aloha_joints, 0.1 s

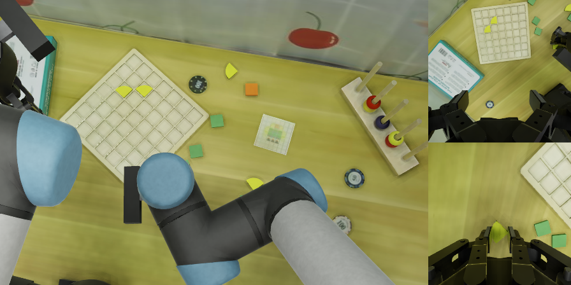R joints -145 -86 137 -141 -90 295, 234 94 57, 0 0 -100, 99 17 0, 22. L joints -188 -115 114 -89 -91 34, 325 314 331, 0 -2 -100, -67 -74 1, 85. Camera 138 15 1012, 23 3 -97, 13 -99 0
[-3.285, -2.013, 1.996, -1.556, -1.590, 0.596, 1.00, -2.535, -1.497, 2.386, -2.455, -1.574, 5.149, 0.26]

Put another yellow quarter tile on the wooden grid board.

[-3.285, -2.013, 1.996, -1.556, -1.590, 0.596, 1.00, -2.556, -1.312, 2.161, -2.415, -1.574, 5.129, 0.15]
